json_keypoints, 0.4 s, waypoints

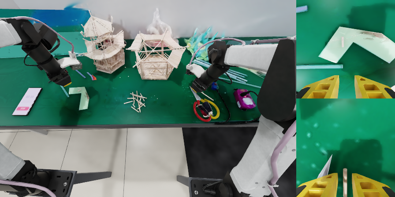R 432 -290 15, 16 17 -97, 73 -68 0, 15. L 387 325 99, 0 1 -100, -72 -69 -1, 17. Camera 60 -78 528, 50 5 -86, 5 -100 -3
{"right": {"points": [412.5, -311.2, 131.2, 419.3, -278.4, 14.6, 444.9, -302.5, 14.6]}, "left": {"points": [387.1, 323.9, 219.3, 374.0, 311.9, 99.2, 401.0, 337.6, 99.5]}}

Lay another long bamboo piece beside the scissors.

{"right": {"points": [401.7, -287.5, 181.0, 419.9, -256.1, 65.3, 445.9, -279.0, 68.4]}, "left": {"points": [387.3, 323.9, 219.4, 373.8, 311.7, 99.3, 401.2, 337.7, 99.5]}}
